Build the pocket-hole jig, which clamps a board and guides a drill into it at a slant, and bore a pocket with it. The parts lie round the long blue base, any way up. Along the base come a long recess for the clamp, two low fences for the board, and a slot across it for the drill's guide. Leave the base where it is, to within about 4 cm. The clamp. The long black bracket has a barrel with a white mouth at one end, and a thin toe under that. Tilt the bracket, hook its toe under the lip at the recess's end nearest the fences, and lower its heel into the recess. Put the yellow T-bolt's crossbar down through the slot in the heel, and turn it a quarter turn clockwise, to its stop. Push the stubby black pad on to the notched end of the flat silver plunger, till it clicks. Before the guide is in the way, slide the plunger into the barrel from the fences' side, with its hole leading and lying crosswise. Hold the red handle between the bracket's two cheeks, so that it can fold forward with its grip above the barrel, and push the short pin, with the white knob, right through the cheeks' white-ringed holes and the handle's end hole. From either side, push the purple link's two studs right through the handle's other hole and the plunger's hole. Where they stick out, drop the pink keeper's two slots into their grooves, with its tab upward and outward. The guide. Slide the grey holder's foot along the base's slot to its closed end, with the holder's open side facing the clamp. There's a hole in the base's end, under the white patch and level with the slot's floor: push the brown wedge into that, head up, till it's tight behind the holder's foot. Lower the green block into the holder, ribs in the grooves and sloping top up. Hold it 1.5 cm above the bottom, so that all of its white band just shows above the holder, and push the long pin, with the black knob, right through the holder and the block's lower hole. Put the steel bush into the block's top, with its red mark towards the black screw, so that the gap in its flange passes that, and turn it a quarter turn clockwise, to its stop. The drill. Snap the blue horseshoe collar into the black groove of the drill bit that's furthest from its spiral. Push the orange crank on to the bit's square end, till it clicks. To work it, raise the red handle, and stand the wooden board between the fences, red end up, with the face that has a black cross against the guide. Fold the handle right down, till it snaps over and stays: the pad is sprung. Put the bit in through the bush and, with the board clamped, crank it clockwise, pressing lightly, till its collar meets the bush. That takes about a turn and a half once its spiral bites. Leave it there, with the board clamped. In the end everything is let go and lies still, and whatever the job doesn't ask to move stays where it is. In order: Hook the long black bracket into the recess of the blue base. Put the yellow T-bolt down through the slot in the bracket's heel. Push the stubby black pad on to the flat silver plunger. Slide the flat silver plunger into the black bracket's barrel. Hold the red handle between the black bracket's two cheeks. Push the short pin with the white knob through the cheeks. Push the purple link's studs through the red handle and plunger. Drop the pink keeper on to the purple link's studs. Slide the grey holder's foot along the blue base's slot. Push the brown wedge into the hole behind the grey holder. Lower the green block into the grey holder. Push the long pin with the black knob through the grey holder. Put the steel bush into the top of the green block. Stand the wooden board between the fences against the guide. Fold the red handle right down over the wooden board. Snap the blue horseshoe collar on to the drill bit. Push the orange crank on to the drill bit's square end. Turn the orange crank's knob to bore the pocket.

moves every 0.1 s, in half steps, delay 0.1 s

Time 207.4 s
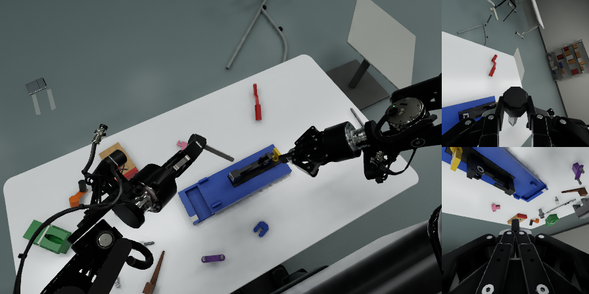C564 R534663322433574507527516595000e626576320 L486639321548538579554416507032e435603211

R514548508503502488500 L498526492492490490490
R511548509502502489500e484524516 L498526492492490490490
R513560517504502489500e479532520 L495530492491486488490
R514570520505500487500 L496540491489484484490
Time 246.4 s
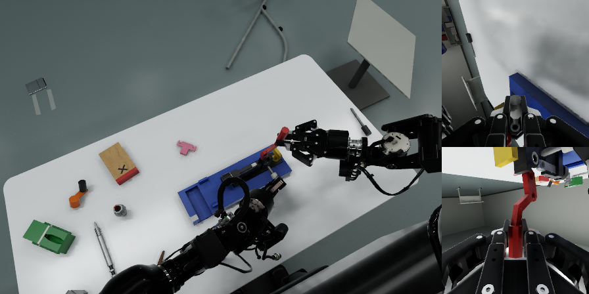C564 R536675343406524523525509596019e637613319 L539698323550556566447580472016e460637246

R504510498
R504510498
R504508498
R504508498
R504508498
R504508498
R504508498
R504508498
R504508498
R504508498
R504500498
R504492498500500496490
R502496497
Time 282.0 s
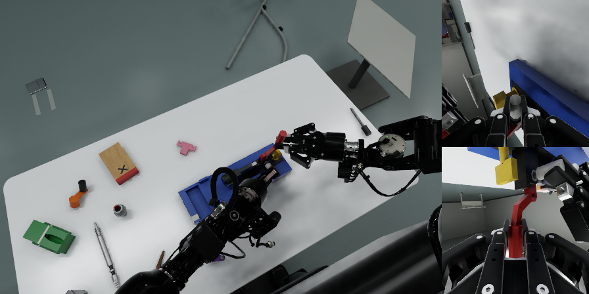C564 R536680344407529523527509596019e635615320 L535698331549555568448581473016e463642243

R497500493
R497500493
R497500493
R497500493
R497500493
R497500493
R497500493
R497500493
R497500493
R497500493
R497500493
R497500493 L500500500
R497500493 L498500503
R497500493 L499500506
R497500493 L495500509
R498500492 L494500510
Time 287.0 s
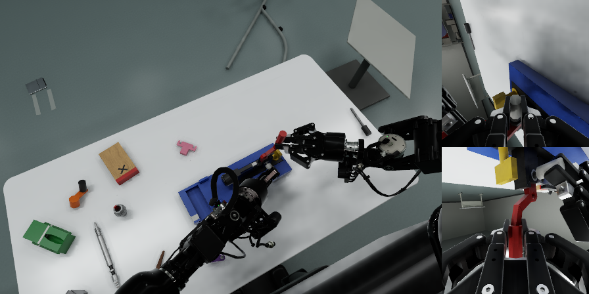C564 R536680343407529523526509596019e636615320 L536698331549555568448581473016e463643243

R506500501
R504500500
hold
hold
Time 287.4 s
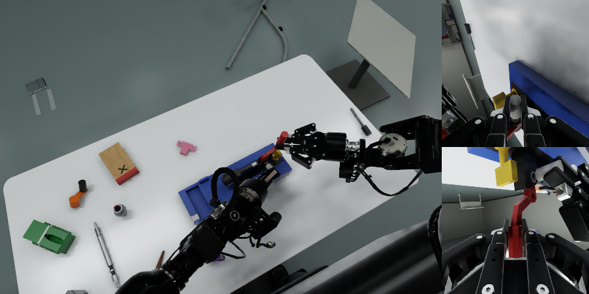C564 R537680343407529522526509596019e636614319 L536698331549555567448581473016e463643243

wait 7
L498500503
L497500505
L496500507
L495500509
L494498510
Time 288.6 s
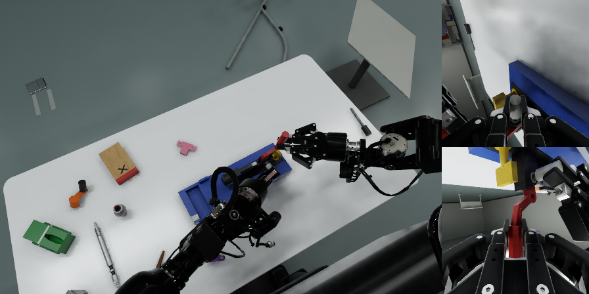C564 R537680343407529522526509596019e636614319 L536698331550555567448581473016e463642243

L491498511
L491498511
L491498511
L489498510
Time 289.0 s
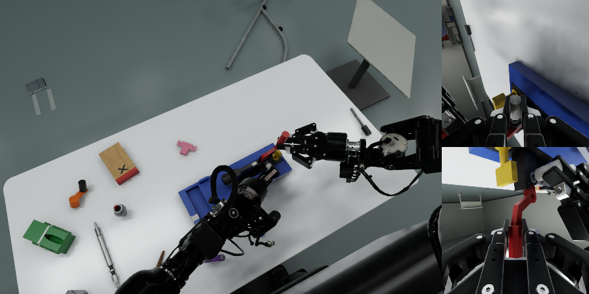C564 R537680343407529522526509596019e636614319 L536698331550555566448581473016e463642244

L489498510
L489498510
L489498510
L489498510
L489498510
L489498510
L489498510
L489498510
L489498510
L489498510
L492498505
L495498501
L497496498
L498496496
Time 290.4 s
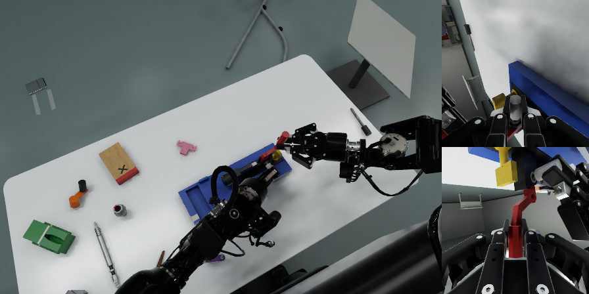C564 R537680343407529522526509596019e636614319 L536698331550555567448581472016e463642244

hold
hold
hold
hold
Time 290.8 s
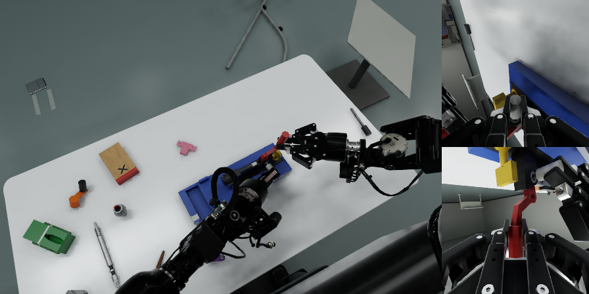C564 R537680343407529522526509596019e636614319 L536698330549555567448581472016e463642243

R499496502
R497494501
R496492500
R497492498
R497492498
R497492498
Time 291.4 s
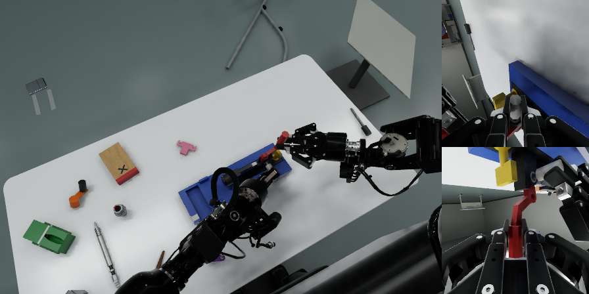C564 R537680343407530523526509596019e636614319 L536698330549555567448581473016e463642243

R496492500
R496492500
R497494498
R497494498
R498494499
R498494499
R497496501
R497496501
R499496502
R499496502
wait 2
L498502503
L497502505
L496502507
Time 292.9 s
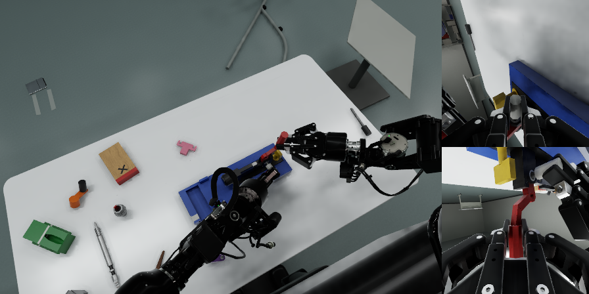C564 R537679343407529522526509596019e636614319 L536698331550555567448581473016e463642243

L493500508
L491500511
L490500513
L491500511
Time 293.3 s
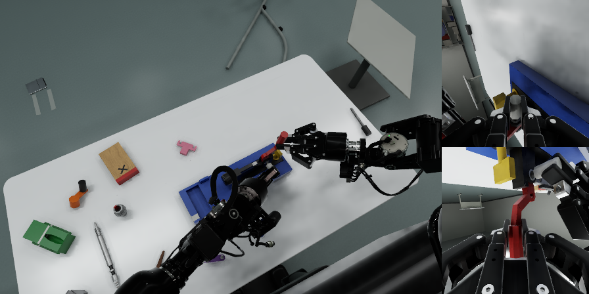C564 R537679343407529522526509596019e636614320 L536698331551555567448581473016e463642244

L490500508
L491500507
L491500507
L491500507
L491500507
L491500507
L491500507
L491500507
L491500507
L491500507
L491500507
L491500507
L493500503
L496500500
L498500496
L500502493
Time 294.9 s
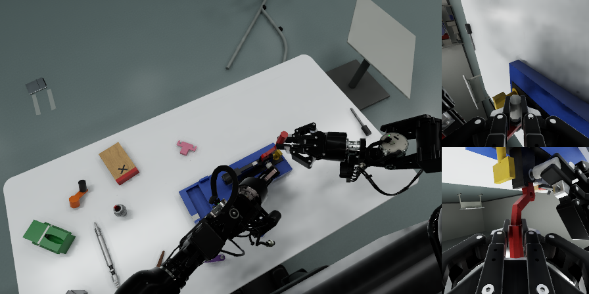C564 R537679343407529522526509596019e636614320 L536698331550555567448581473016e463642244

L500502496
L499502497
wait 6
R500504500
R500508500
R502510501
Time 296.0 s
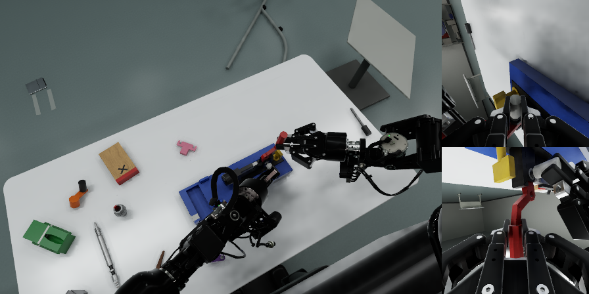C564 R536679343407529522525509596019e636614320 L536698331549555568448581473016e463642243

R502512501
R503516499
R504518498
R507518497
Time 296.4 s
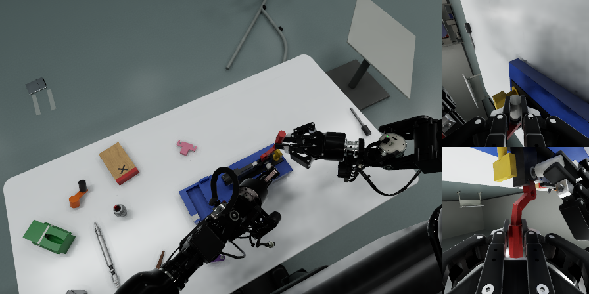C564 R536679343406527522525509596019e635615320 L536698331549555568448581473016e463642243

R507518497
R508518495
R508518495
R508518495
R507516497
R505516496
R505514496
R505514496
R505514496
R505514496
R505514496
R505514496
R505514496
R505514496
R505514496
R506514494 L499500502
R506514494 L498500503
R505514496 L497500505
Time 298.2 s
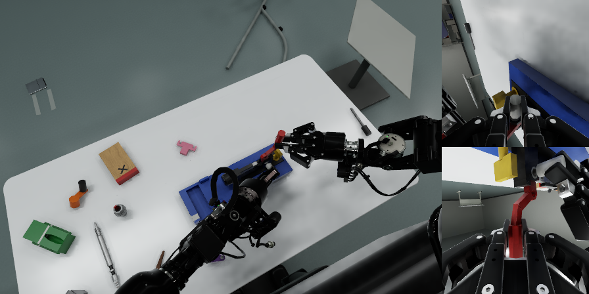C564 R536679343406527523526508596019e635615320 L536698331549555567448581473016e463642243

R505514496 L495500509
R506514494 L494500510
R506514494 L491498511
R506514494 L491498511
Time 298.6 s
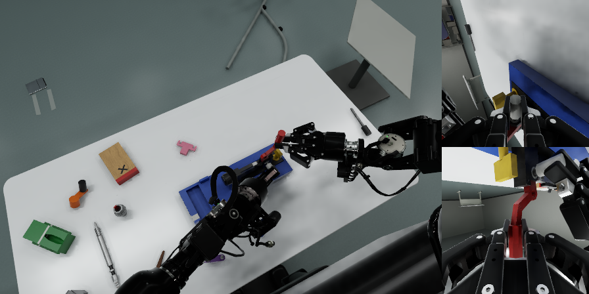C564 R536679344406527523526508596019e635615320 L536698331550555567448581473016e463642244

R506514494 L491498511
R506514494 L489498510
R506514494 L489498510
R506514494 L489498510
R506514494 L489498510
R506514494 L489498510
R506514494 L489498510
R506514494 L489498510
R506514494 L489498510
R506514494 L489498510
R506514494 L489498510
R506514494 L489498510
R506514494 L492498505
R506514494 L495498501
R506514494 L496498500
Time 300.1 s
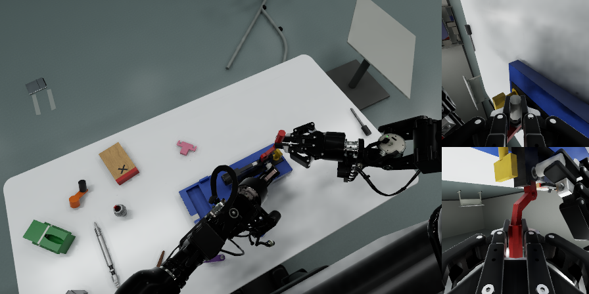C564 R536679344406527523526508596019e635615320 L536698331550555567448581473016e463642244

R506514494 L498498496
R506514494 L498498496
R506514494
R506514494
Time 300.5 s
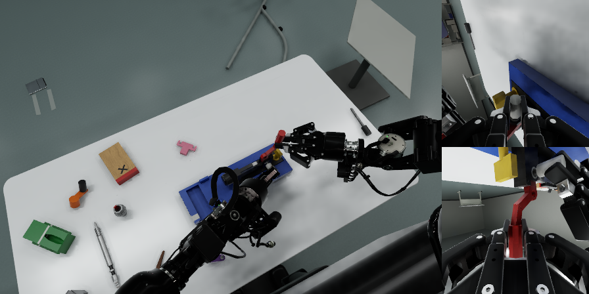C564 R536679344406527523526508596019e635615320 L536698331549555568448581473016e463643243

R506514494
R506514494
R506514494
R506514494
R506514494
R506514494
R506514494
R506514494
R506514494
R506514494
R502512492
R501508491
R499506490
R497506489
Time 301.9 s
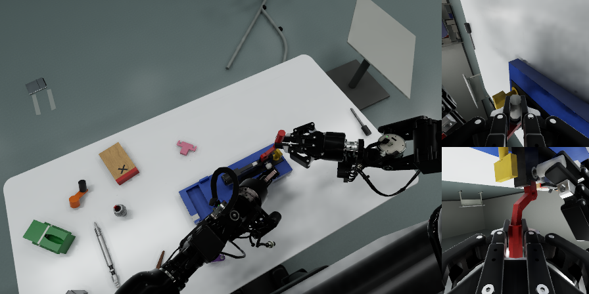C564 R536679344407527523527508596019e635615320 L536698331549555568448581473016e463643243

R499506490
R499506490
R499506490
R499506490
R501506491
R501506491
R501506491
R501506491
R501506491
R501506491
R501506491
R500506493
R500506493
R501506491 L501500503
R501506491 L500500504
R500506493 L498500508
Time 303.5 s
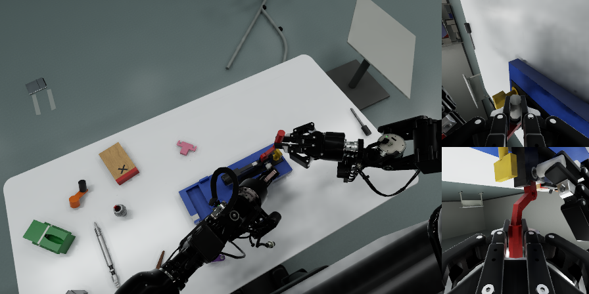C564 R536679344407528523527508596019e635615320 L536698331549555567448581473016e463642243

R500506493 L495500509
R501506491 L494498510
R501506491 L492498514
R500506493 L493498512
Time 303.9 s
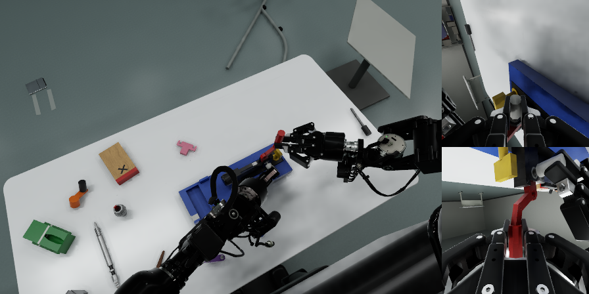C564 R536679344407528523527508596019e635615320 L536698331550555566448581473016e463642244

R500506493 L491498511
R501506491 L491498511
R501506491 L491498511
R500506493 L491498511
R500506493 L491498511
R501506491 L491498511
R501506491 L491498511
R500506493 L491498511
R500506493 L491498511
R501506491 L491498511
R501506491 L491498511
R500506493 L491498511
R500506493 L491496507
R500506493 L493498503
R500506493 L496498500
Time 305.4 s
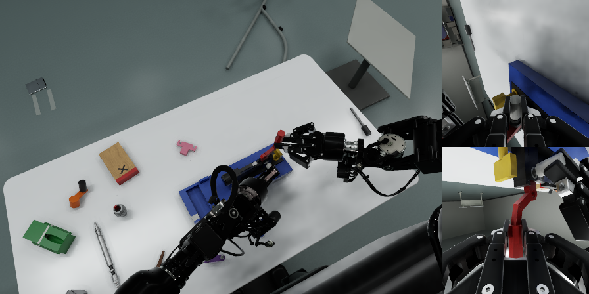C564 R536679343407528523526508596019e635615320 L536698331550555567448581473016e463642244

R500506493 L499498497
R500506493
R500506493
R500506493
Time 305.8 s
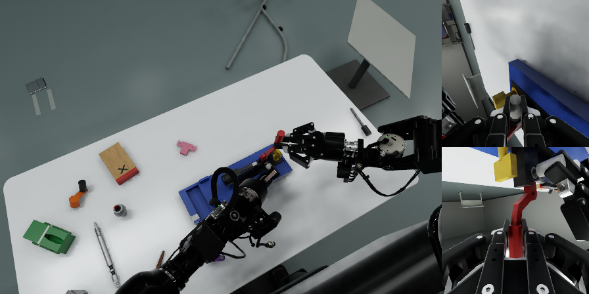C564 R535679343407528523526508596019e635615320 L536698331549555568448581473016e463643243

R500506493
R500506493
R500506493
R500506493
R500506493
R500506493
R500506493
R500506493
R500506493
R500506493
R503506495
R505506496
R508506498
R510506499
R511504502
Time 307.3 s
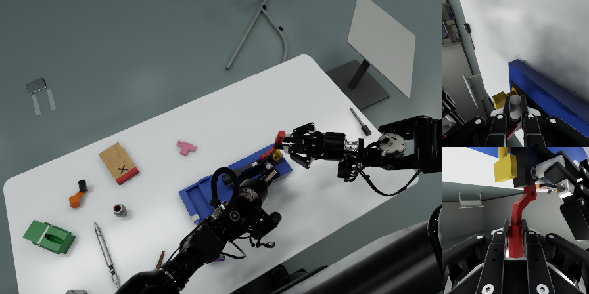C564 R536679343407528522525509596019e636614320 L536698331549555567448581473016e463643243

R512504503
R508502502
R505502503
R504502505
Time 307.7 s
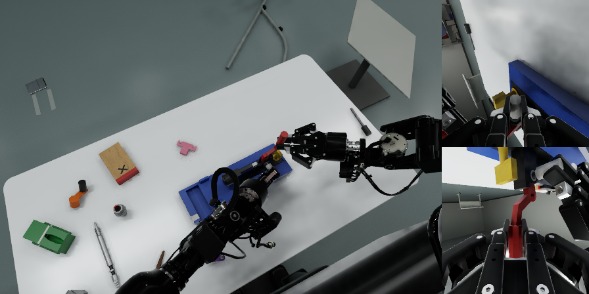C564 R537680343407529522525509596019e636614319 L536698331549555567448581473016e463643243

R505502503
R505502503
R502502504
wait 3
L498500503
L497500505
L496500507
L493500508
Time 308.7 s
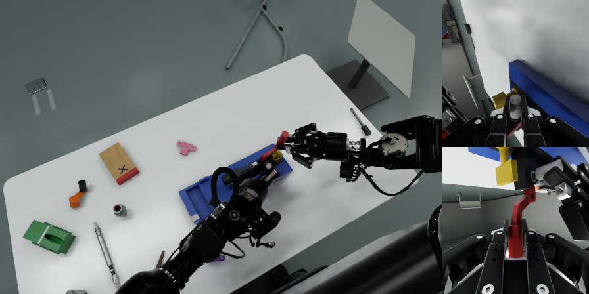C564 R537680343407529522525509596019e636614319 L536698331550555567448581473016e463642243

L491498511
L490498513
L490498513
L489498510
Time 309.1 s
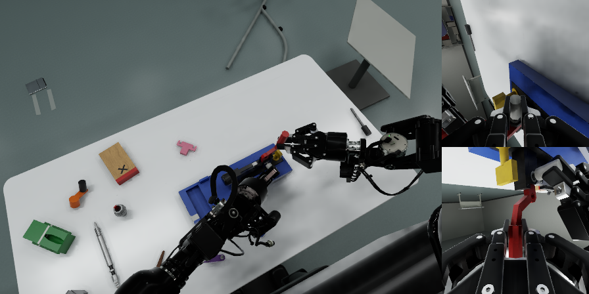C564 R537680343407529522525509596019e636614319 L536698331551555566448581473016e463642244

L490498508
L490498508
L490498508
L490498508
L490498508
L490498508
L490498508
L490498508
L490498508
L490498508
L490498508
L492498505
L495498501
L497498498
L499498495
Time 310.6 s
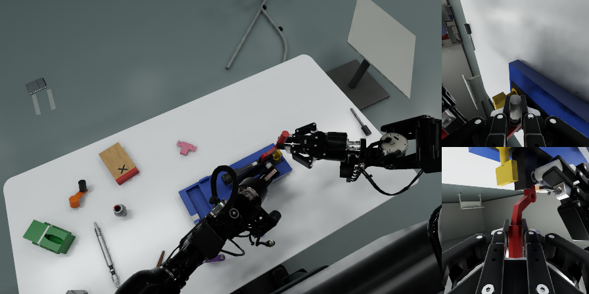C564 R537680343407529522526509596019e636614319 L536698331550555567448581472016e463642244

L500498496
hold
hold
hold
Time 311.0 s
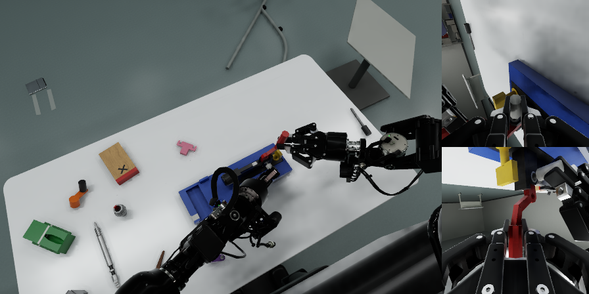C564 R537680343407529522526509596019e636614319 L536698331549555567448581472016e463643243

R498498499
R497498498
R496498495
R494500494
R493500496
R496500495
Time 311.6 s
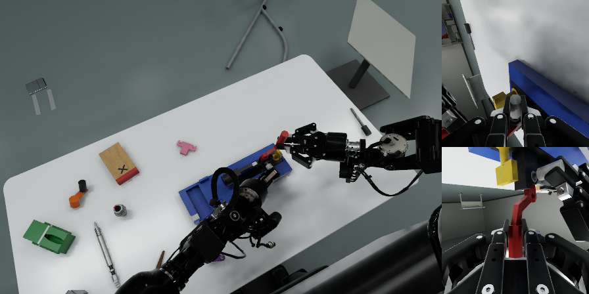C564 R537680343407529523526509596019e636614319 L536698331549555567448581472016e463643243

R496500495
R496500495
R497500493
R499500495
R498500496
R498500496
R498500496
R498500496
R498500496
R498500496
R499500495
R499500495 L500500500499500502514
R498500496 L500500500499500502513
R499502497 L500500500500500500511
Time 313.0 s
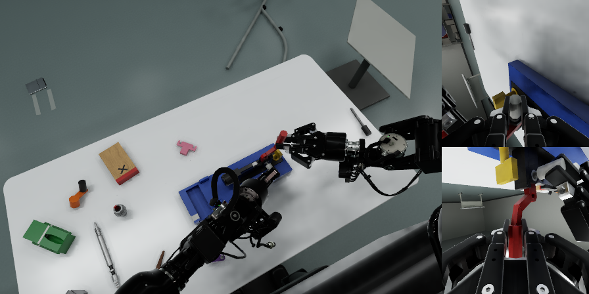C564 R537680343407529523526509596019e636614320 L536698330549556567447580472026e463642243

hold
hold
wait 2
R501500498 L505500491
R503498499 L510498483
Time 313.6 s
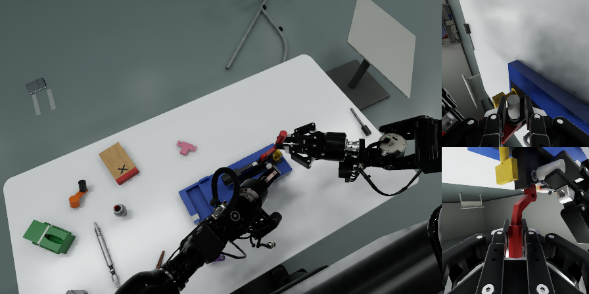C564 R537680343407529523526509596019e636614320 L536698330549555568447580472028e463643243

R504498500 L513500478
L506500485
L504500489
L504500489
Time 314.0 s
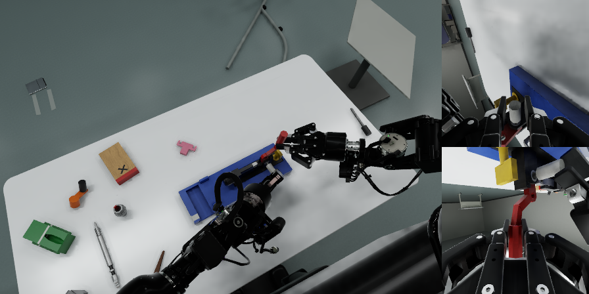C564 R537680343407529522526509596019e636614320 L537698327549555568447580472028e463643242

L508500486
L508500486
L509500485
L504502489500500500472
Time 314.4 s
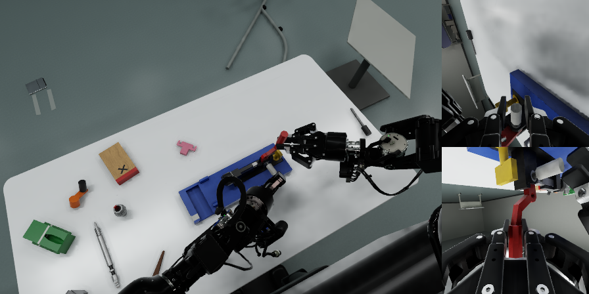C564 R537680343407529522525509596019e636614319 L539697325549555568447580472028e462644241

L500502496500500500472
L500500500500500500484
hold
hold
